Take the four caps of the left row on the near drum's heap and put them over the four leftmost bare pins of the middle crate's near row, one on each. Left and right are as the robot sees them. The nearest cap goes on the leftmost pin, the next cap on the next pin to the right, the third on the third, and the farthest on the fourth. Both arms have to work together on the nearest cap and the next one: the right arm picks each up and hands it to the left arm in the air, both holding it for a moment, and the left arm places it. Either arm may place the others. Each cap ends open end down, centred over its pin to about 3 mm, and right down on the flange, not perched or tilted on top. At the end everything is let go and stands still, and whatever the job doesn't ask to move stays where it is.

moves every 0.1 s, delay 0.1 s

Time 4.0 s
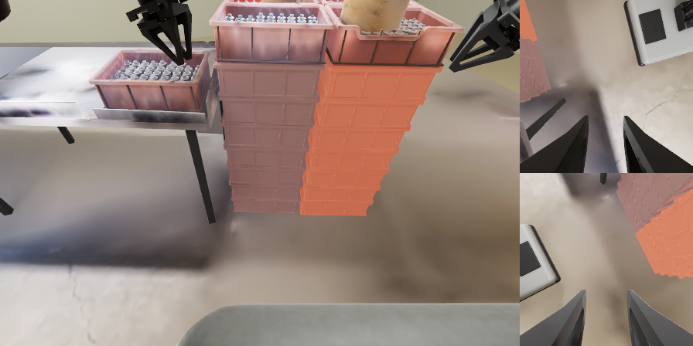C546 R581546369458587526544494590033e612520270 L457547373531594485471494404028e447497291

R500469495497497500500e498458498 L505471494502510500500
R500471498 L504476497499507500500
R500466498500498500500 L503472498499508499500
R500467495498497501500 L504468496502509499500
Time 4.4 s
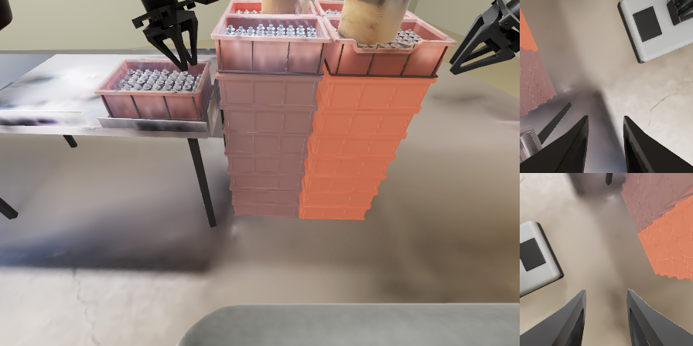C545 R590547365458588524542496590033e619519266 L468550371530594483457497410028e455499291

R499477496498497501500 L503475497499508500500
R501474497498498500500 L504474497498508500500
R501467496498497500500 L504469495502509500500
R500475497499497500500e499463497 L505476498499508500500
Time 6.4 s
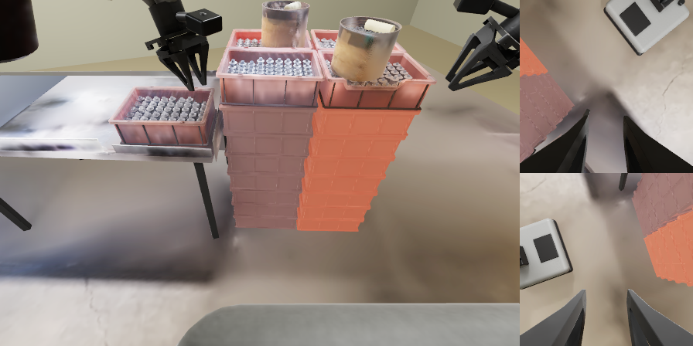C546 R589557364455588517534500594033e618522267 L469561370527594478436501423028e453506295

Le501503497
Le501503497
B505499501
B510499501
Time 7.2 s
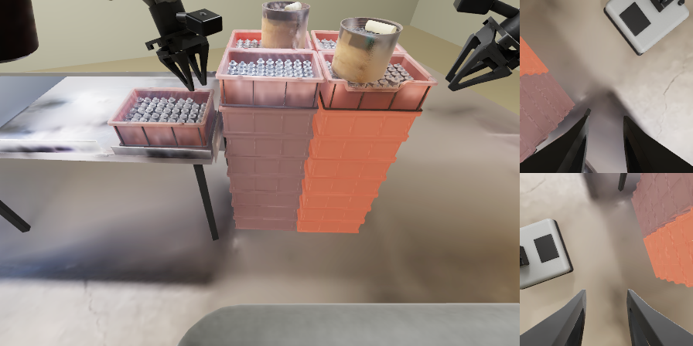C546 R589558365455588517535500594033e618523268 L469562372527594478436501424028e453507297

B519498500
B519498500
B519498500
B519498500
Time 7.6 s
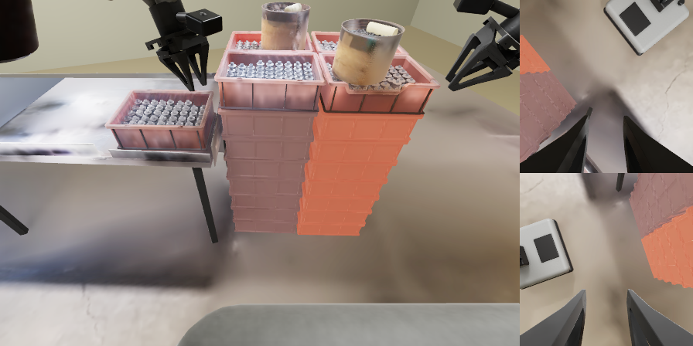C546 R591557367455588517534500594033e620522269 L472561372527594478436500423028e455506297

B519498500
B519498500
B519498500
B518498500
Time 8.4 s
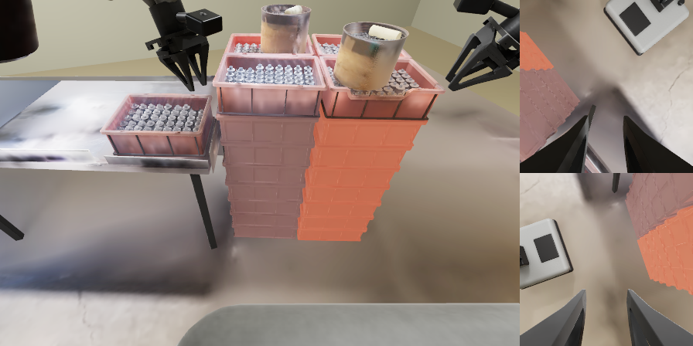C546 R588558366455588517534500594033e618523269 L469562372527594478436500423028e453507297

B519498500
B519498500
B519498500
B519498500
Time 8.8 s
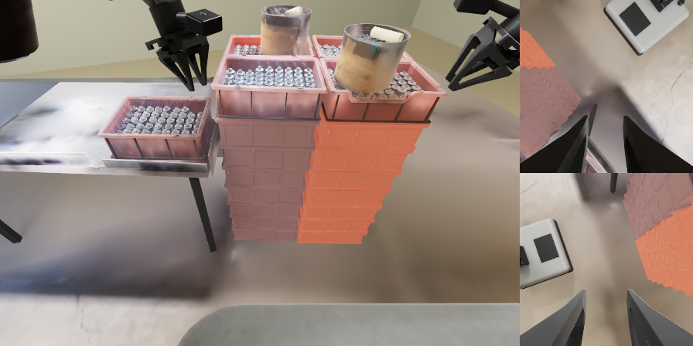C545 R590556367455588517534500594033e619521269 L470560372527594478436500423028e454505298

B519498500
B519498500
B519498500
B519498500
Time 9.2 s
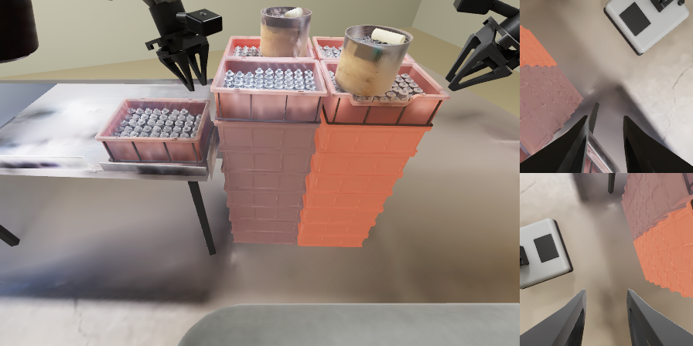C546 R592559367455588517534500594033e621524270 L472564373527594478436500423028e456508298

B519498500
B519498500
B519498500
B519499500
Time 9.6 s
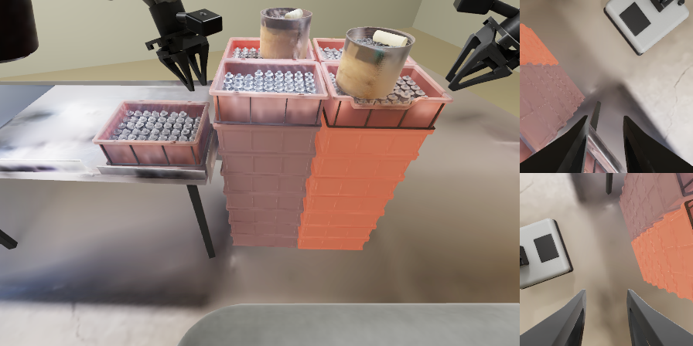C546 R589557361455588516533500594033e619523264 L469562365527594479437500423028e454506290

B518499500
B518499500
B518498500
B519498500
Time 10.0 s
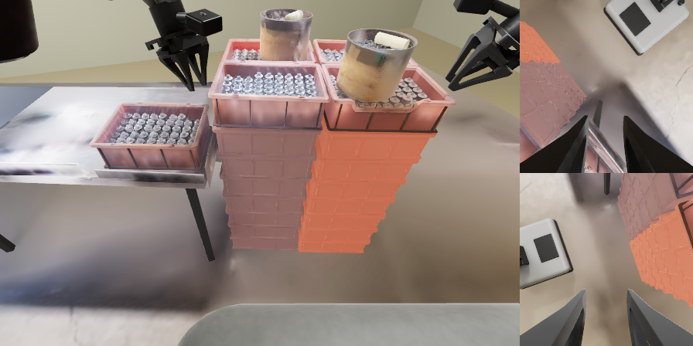C546 R589556365455588517534500594033e618522268 L469561371527594478436500423028e453505296

B519498500
B519498500
B519498500
B519498500
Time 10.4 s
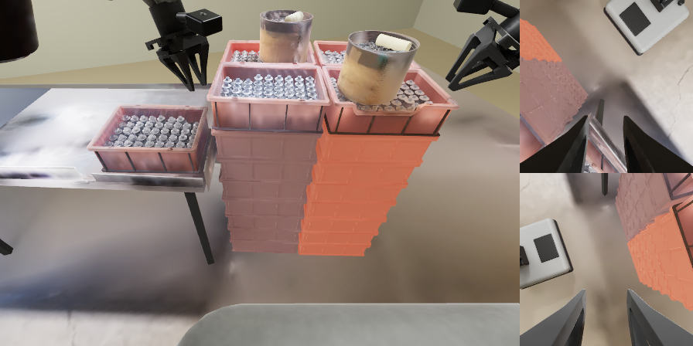C546 R587559363455588516534500594033e617524266 L468563368527594478436500423028e452508293

B519498500
B519498500
B519498500
B519498500
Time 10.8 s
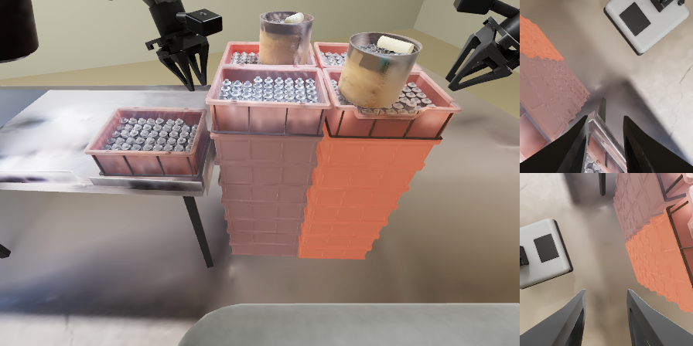C546 R590558365456588517535500594033e619523267 L471563371526594478435500424028e454507296

B519498500
B519498500
B519498500
B518498500
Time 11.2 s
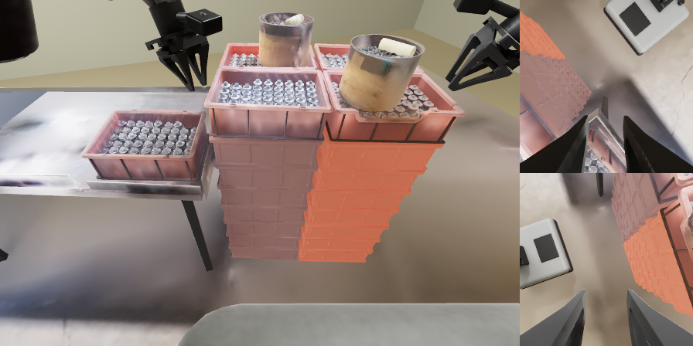C546 R589557366455588516534500594033e618522269 L469561371527594478436500423028e453506296

B518499500
B518499500
B519499500
B519498500
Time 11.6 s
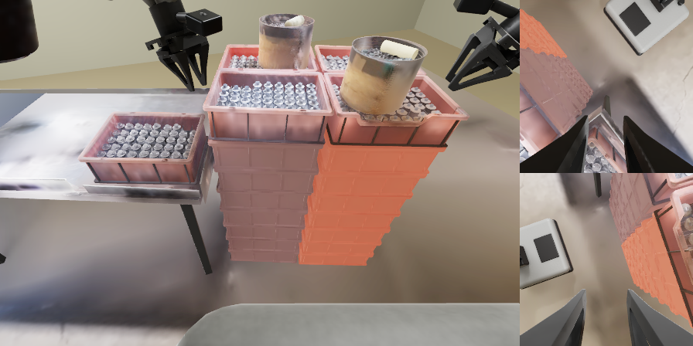C546 R590557364455588517534500594033e619522267 L470561369527594478436500423028e454506294

B519498500
B519498500
B519498500
B519498500
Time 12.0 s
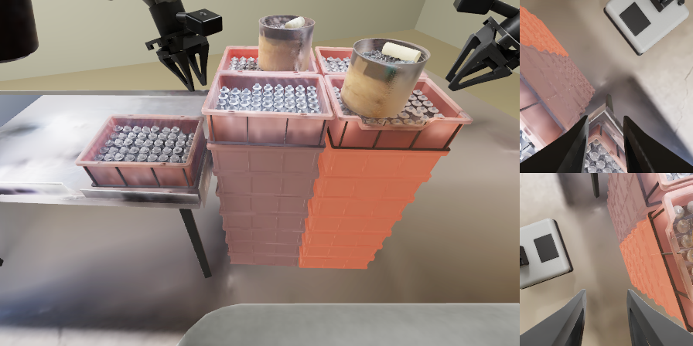C546 R590557366455588516534500594033e620523269 L470562371527594478436500423028e455506296

B519498500
B519498500
B519498500
B519498500
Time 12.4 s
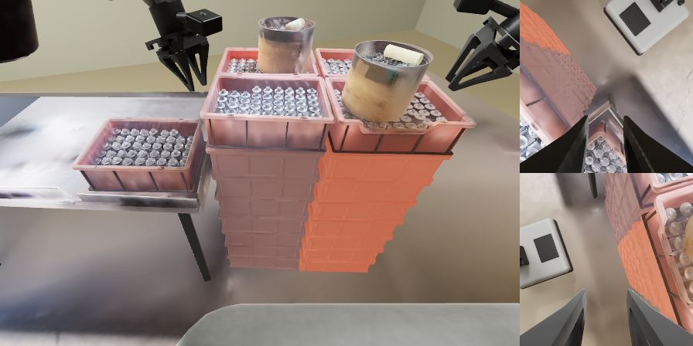C545 R588558364456588517535500594033e616523267 L468563371526594478435500424028e451507297

B519498500
B519498500
B519498500
B518499500
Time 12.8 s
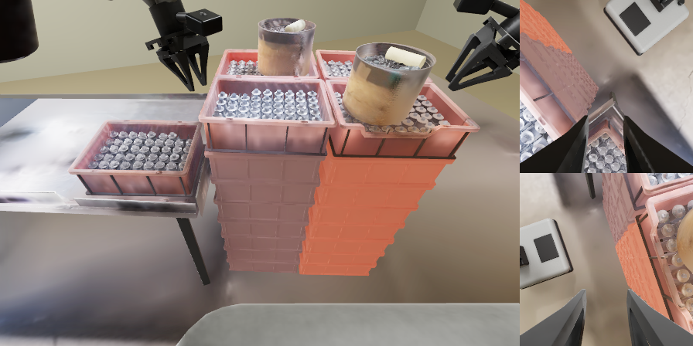C545 R590558365456588517535500594033e619523268 L471563371526594478435500424028e454507297

B518499500
B518498500
B519498500
B519498500
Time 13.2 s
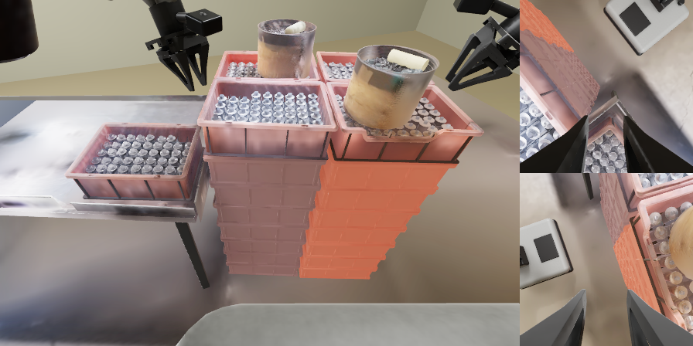C545 R589556367455588517534500594033e618521270 L469560373527594478436500424028e453505298

B519498500
B519498500
B519498500
B519498500
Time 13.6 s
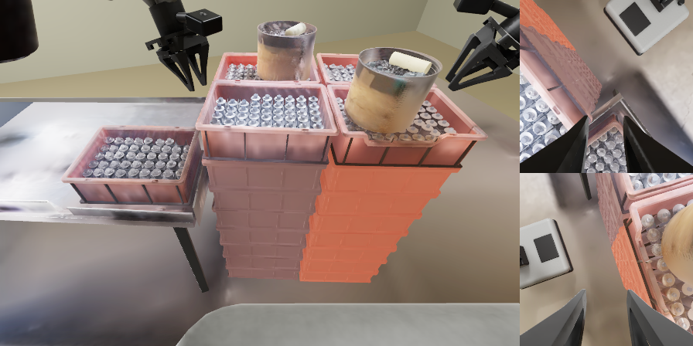C546 R589558367455588517534500594033e618523269 L470562372527594478436500423028e453507297

B519498500
B519499500
B519499500
B519499500
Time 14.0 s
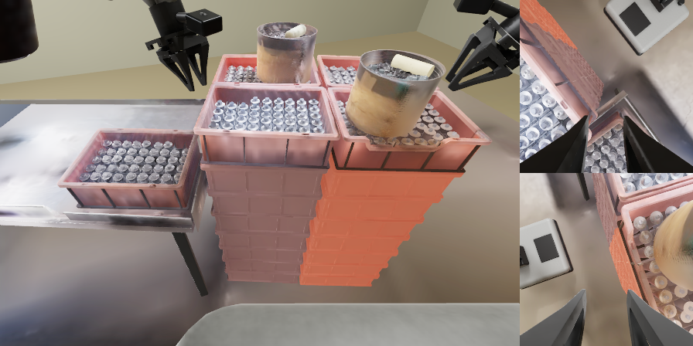C546 R588559366455588516534500594033e618524269 L469563371527594478436500423028e453508296

B519498500
B519498500
B519498500
B518498500
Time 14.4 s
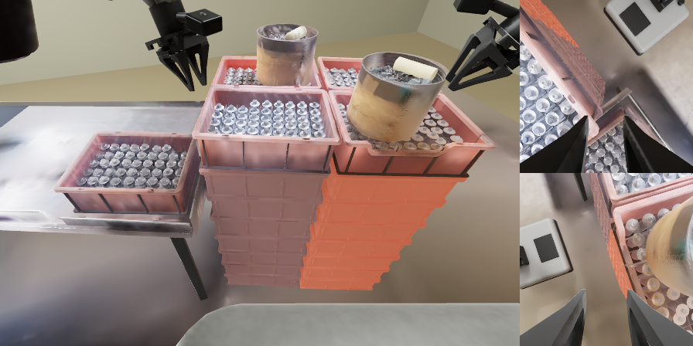C546 R588557367455588517534500594033e617522270 L468561373527594478436500423028e452506298

B518498500
B518498500
B519498500
B519498500
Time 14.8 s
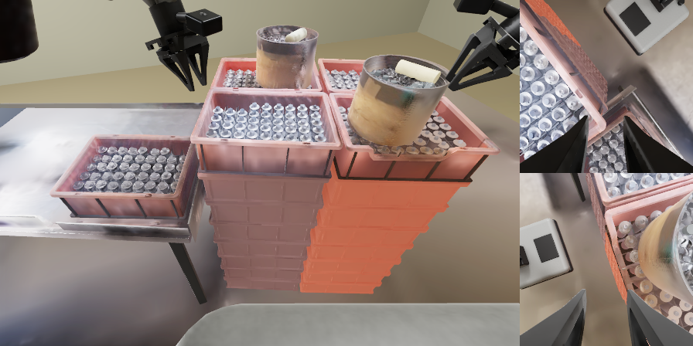C545 R589558365455588517534500594033e618523268 L469562371527594478436500423028e453507296

B519498500
B519498500
B519498500
B519498500
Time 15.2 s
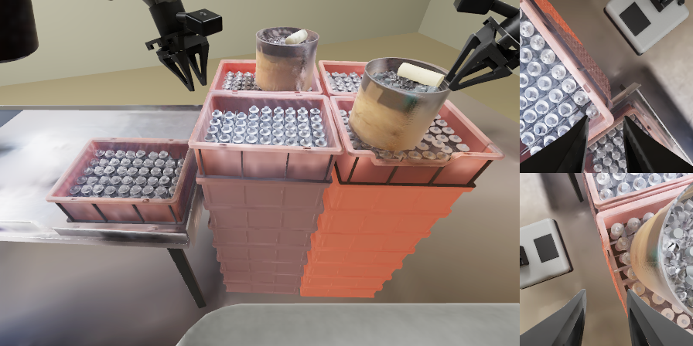C545 R589557367455588517534500594033e619522270 L470562373527594478436500423028e454506298

B519498500
B519498500
B519499500
B519499500
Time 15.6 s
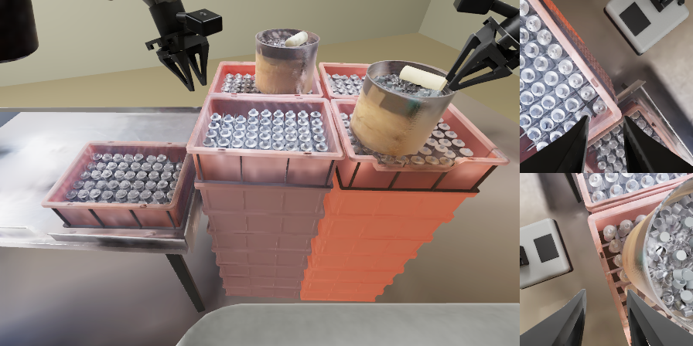C546 R588557365455588516534500594033e618522268 L469562370527594478436500423028e453506295

B519499500
B519498500
B519498500
B519498500
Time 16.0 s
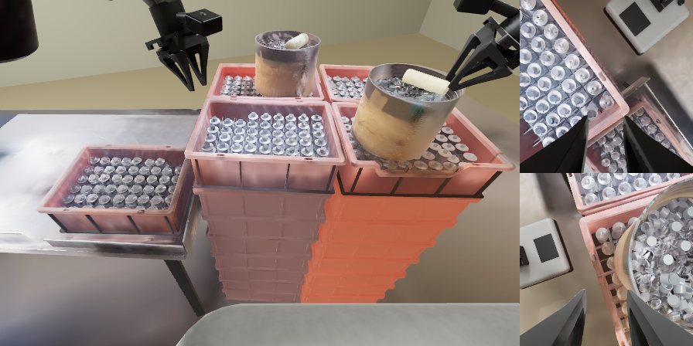C545 R590559366455588516533500594033e620524269 L470563371527594479436500423028e455508296

B519498500
B519498500
B518498500
B518498500
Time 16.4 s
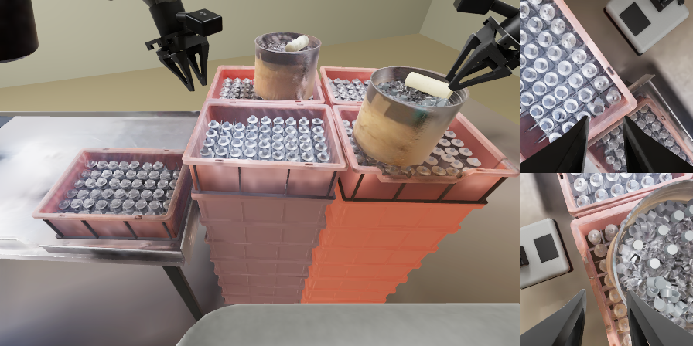C546 R591556364455588517534500594033e620521267 L471561370527594478436500424028e455505295

B518498500
B519498500
B519498500
B519498500
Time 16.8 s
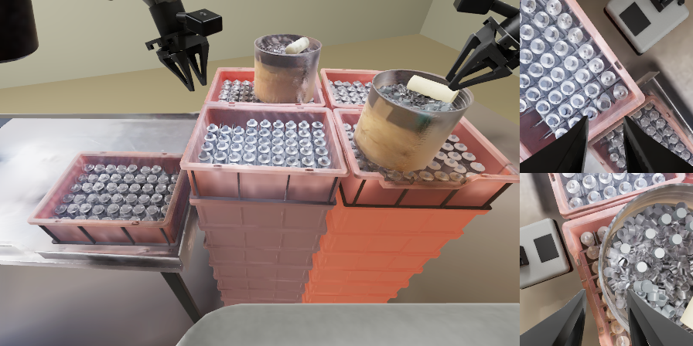C546 R588558364455588517534500594033e617523267 L468562370527594478436500424028e452507295

B519498500
B519499500
B519499500
B519499500
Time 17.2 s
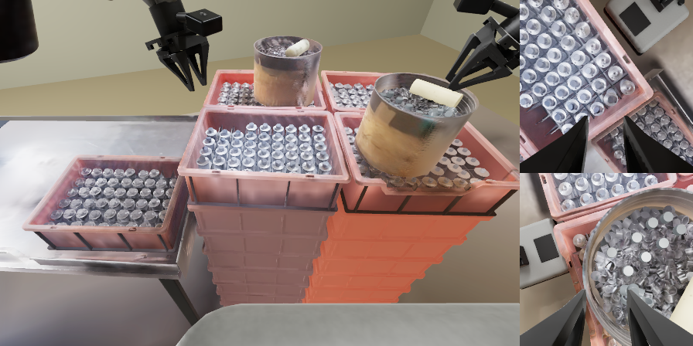C545 R591556368456588517535500594033e620521271 L472561375526594478435500424028e455505300

B519498500
B519498500
B519498500
B519498500
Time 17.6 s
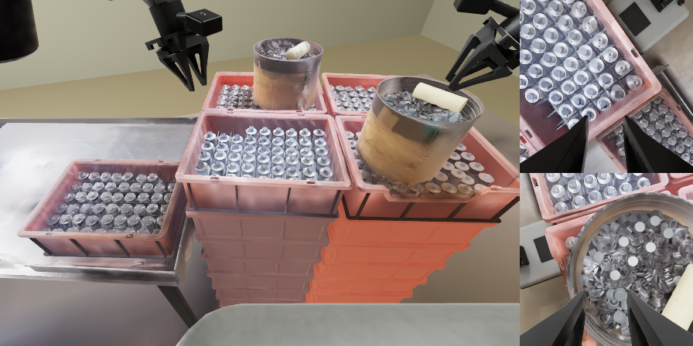C546 R589558364455588517534500594033e619523267 L470562370527594478436500423028e454507295

B518498500
B518498500
B513498500
B509499500
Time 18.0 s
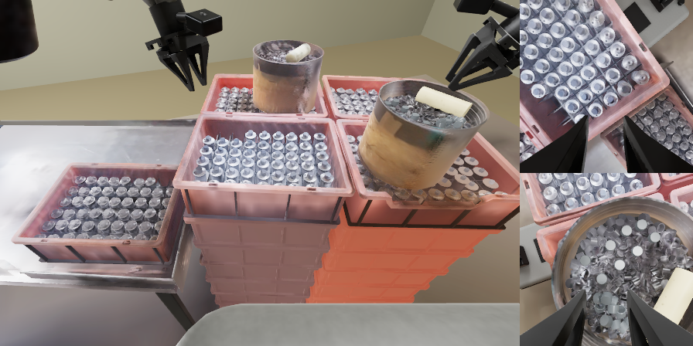C545 R589557367455588516534500594033e619522269 L470561372527594478436500423028e454506296

hold
hold
hold
hold
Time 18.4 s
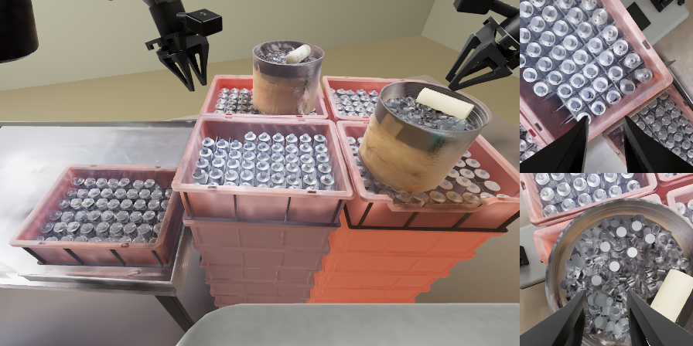C546 R589558365455588516533500595033e620524268 L469563368527594479437500422028e454507293

hold
R497500499500494500493
R495503497500489500493
R494505495500485499500
R493508495499482500500
R492507495499480500500
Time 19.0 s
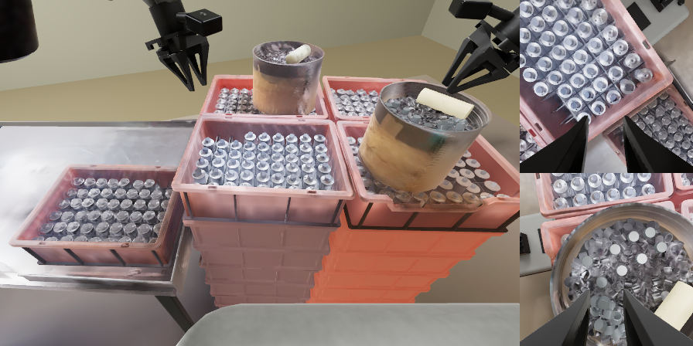C546 R586560362454589506512500599027e619525269 L469563368527594479437500422028e454507293

R492508495500481500500e496501508
R491507495500481500500e495499508
R492504495500481501500
R492503496501481500500
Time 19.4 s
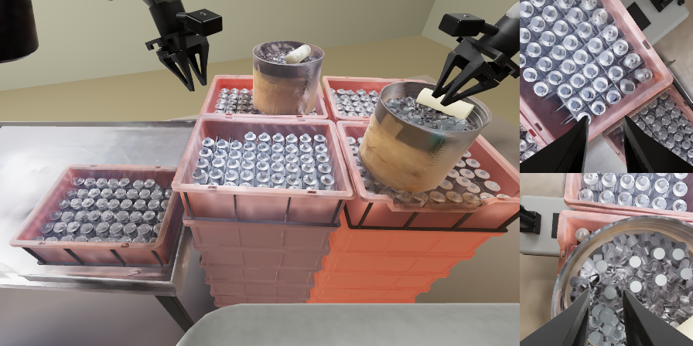C546 R583564360454588492484501599027e618527273 L469563368527594479437500422028e454507293

R492508496500483500500
R494512497500487500500
R495507500501491500500
R496505500501495500500
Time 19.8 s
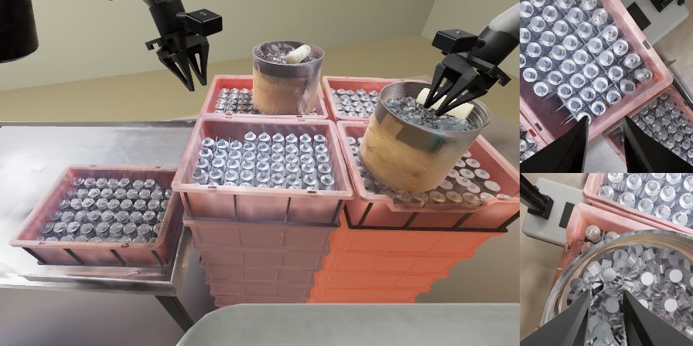C546 R582569359457589484466500594027e616526275 L469563368527594479437500422028e454507293

R497507499
R498507500
R499509500
R500509500e496492501
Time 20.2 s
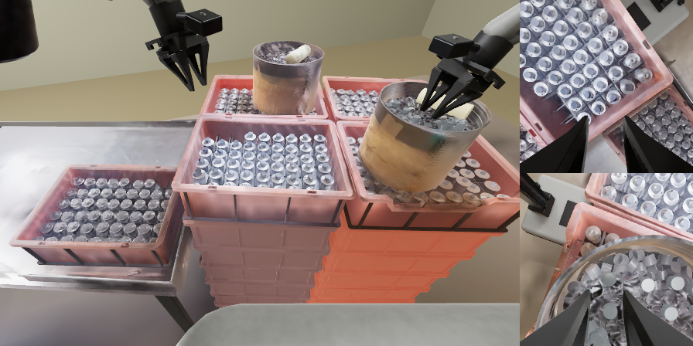C546 R581571358457589483465501594027e615526276 L469563368527594479437500422028e454507293

R500509501e495490502
R499503503
R496496504503499502500
R496499502
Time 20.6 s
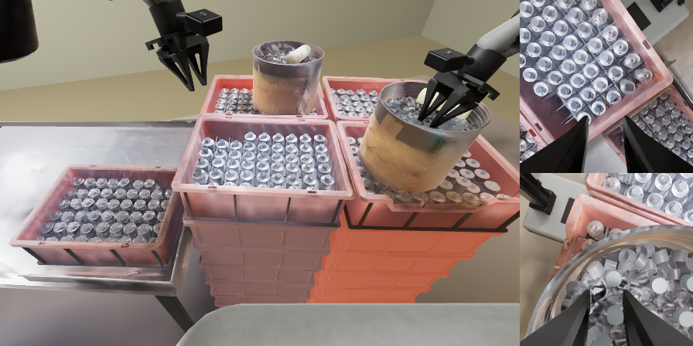C546 R582575358458589483465501593027e614525276 L469563368527594479437500422028e454507293

R497499501
R497498501
R497498501
R497498501
R497498501
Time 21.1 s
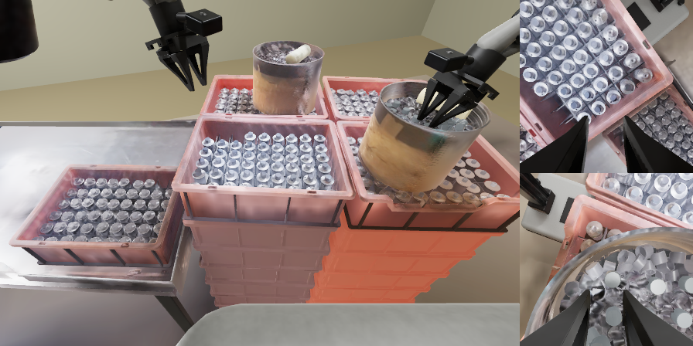C546 R582576358457589483464501593027e614525276 L469563368527594479437500422028e454507293

R498498501
R498499501
hold
hold
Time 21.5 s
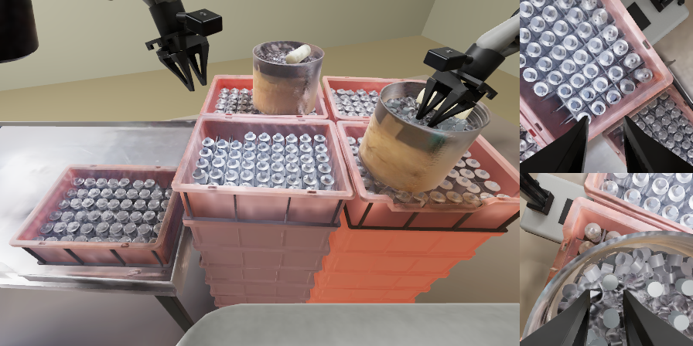C546 R581576358457589483464500593027e614525276 L469563368527594479437500422028e454507293

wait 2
R500501500
R499504501
R500504501
R500505501
R500506501e496494503
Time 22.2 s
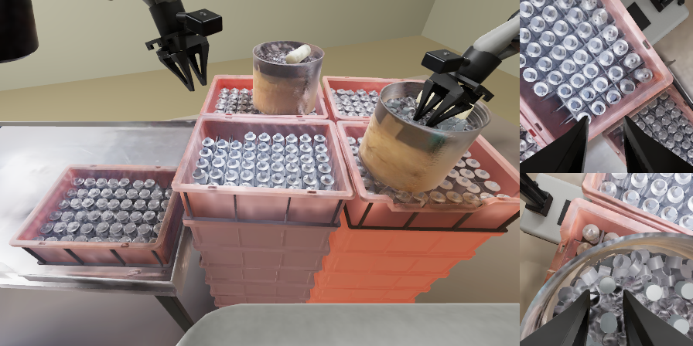C546 R581577359456588484464499593027e614525277 L469563368527594479437500422028e454507293

R500507501e495493503
hold
R499497502
R499501501
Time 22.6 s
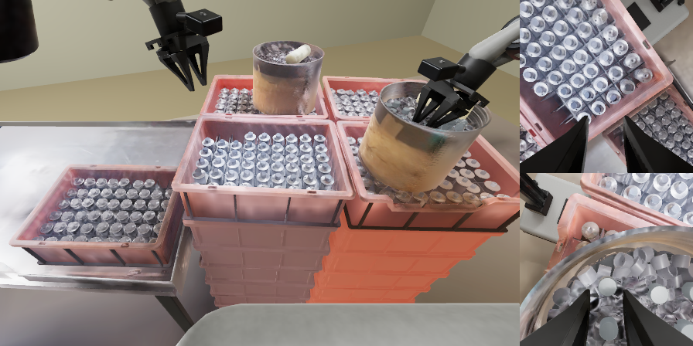C546 R581580359456588484464500593027e613524278 L469563368527594479437500422028e454507293

R500503500
R500504500
R501505499
R501505499e496493502
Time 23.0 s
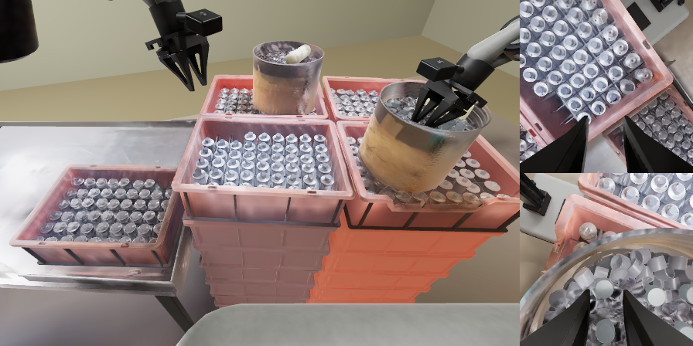C546 R580581359456588484464499593027e613524278 L469563368527594479437500422028e454507293

R502504499e495492503
R500500500500500500500
R500500500
hold
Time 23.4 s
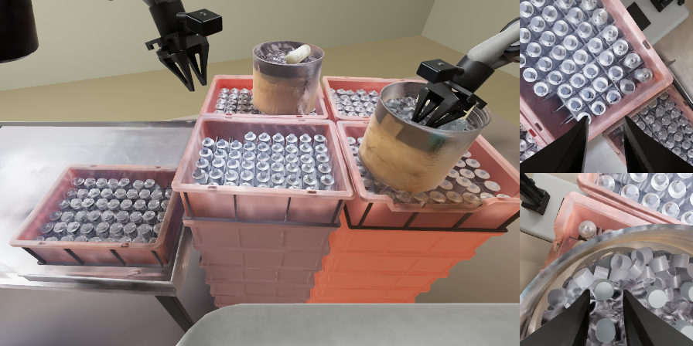C546 R581581360456588485464498593027e612523278 L469563368527594479437500422028e454507293

hold
hold
R500501499500500500482
R500501499500500500482
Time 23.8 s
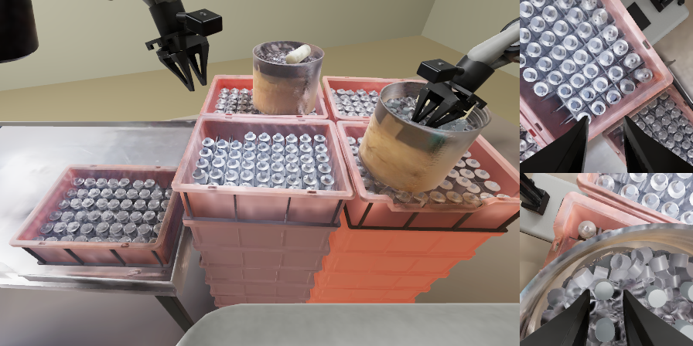C546 R581581360456588485464498593017e612523278 L469563368527594479437500422028e454507293

R500500499500500500492
hold
hold
hold
R501500499499500500505
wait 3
R500492500 L502500496503504502500
R500484500 L505501492506508504500
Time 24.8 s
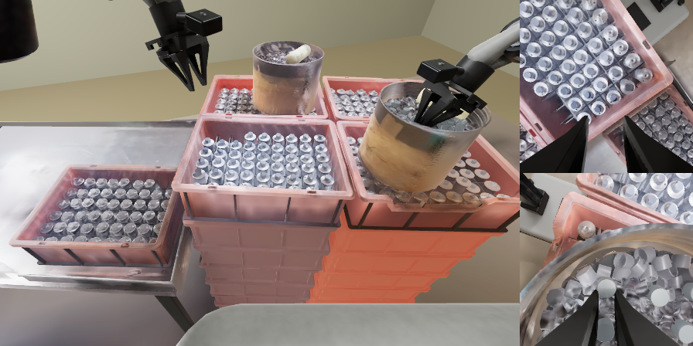C546 R581581360455588485464498593013e612522278 L470563368526594479436501424028e454506292

R497473501501499500500 L507500488509512506500
R494464503502498500500 L505497487511513506500
R487463503503496501500 L505498485512514507500
R480464502505494502500 L506499485512514507500
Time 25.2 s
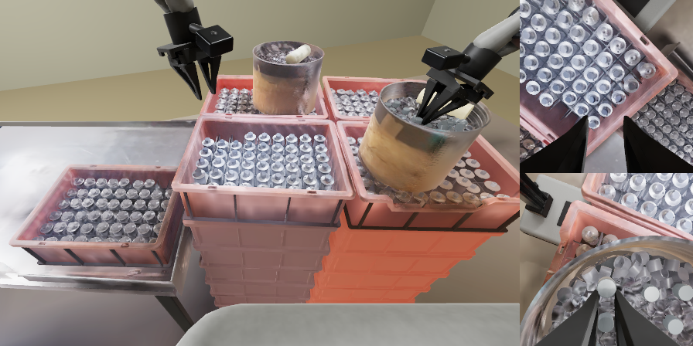C546 R578571359455588484461497592013e611519278 L475566361513599490420504440028e453499285

R471472500505491502500e493486502 L506498486512513506500
R466477499505490502500e492487504 L506497486511513506500
R475483501504493501500 L502497491507508505500
R476487501505494502500 L503497492507508504500
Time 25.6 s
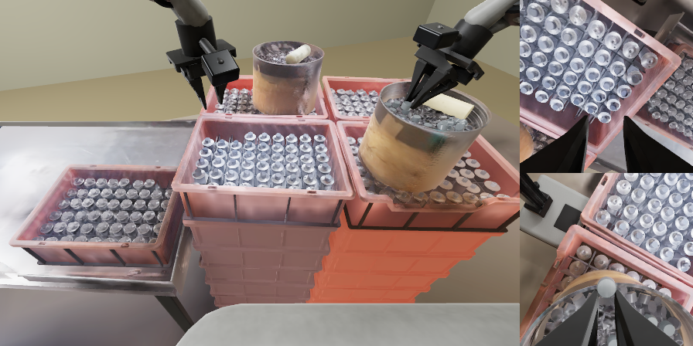C546 R568565358455588482452493588013e609517279 L478566357506600500412505453028e453493279

R468490500506492503500 L503500490509510505500
R470491499505492502500 L503499490507508504500
R469491499505492502500 L504497492508508504500
R467492500505491502500 L502499491509510506500
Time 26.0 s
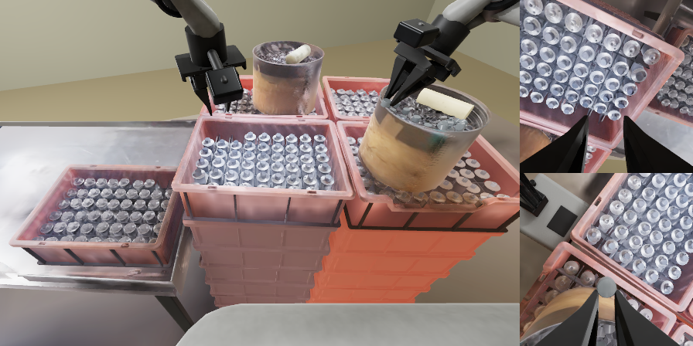C546 R558564358454587483445487582013e608517280 L481566353501599510406504466028e454489274

R471493500505492502500 L503500490507509505500
R470494499505492502500e491494507 L504498492508508504500
R468496499506491502500e490494508 L502499490509509505500
R472493501505493502500 L503499490507508504500
